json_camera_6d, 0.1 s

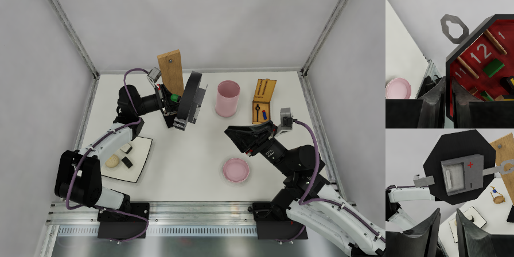R 112 3 652, -73 -68 3, 39 -39 83, 19. L -22 -83 789, 96 -28 5, 2 -11 -99, 5. Camera 970, -3 -49 -87
{"right": {"position": [0.112, 0.003, 0.652], "rotation": [0.556, -0.620, -0.553, 0.392, -0.392, 0.833], "gripper": 0.019}, "left": {"position": [-0.022, -0.083, 0.789], "rotation": [-0.279, -0.955, 0.097, 0.019, -0.107, -0.994], "gripper": 0.005}}

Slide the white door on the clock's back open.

{"right": {"position": [0.094, -0.008, 0.661], "rotation": [0.576, -0.580, -0.575, 0.415, -0.399, 0.818], "gripper": 0.019}, "left": {"position": [-0.016, -0.068, 0.812], "rotation": [-0.230, -0.928, 0.294, -0.088, -0.281, -0.956], "gripper": 0.000}}
